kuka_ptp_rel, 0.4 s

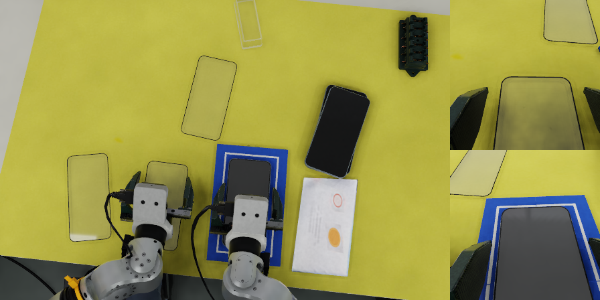R joints -9 -15 38 -36 41 41 -67, 266 -56 32, 87 -2 -49, -3 -100 -1, 79. L joints -11 34 -36 -36 -52 32 59, 276 89 29, 87 -5 -49, -5 -100 0, 79. Camera 144 -25 976, 20 1 -98, 7 -100 0

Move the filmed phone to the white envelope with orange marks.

R: PTP_REL {A1 0.48, A2 -0.31, A3 0.55, A4 1.75, A5 -1.39, A6 -2.08, A7 1.59}
R: GRIP(79.4)
L: PTP_REL {A1 -0.05, A2 -0.08, A3 -0.06, A4 0.04, A5 0.04, A6 0.03, A7 0.14}
L: GRIP(79.8)
